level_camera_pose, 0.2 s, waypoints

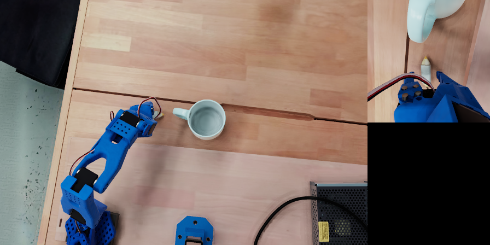R -141 830 110, 8 99 14, 0 14 -99, 36. Camera 853, -8 99 12, 100 8 0
R465708278508599514500514401036

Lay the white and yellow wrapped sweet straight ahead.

R465708277508599514500514401036
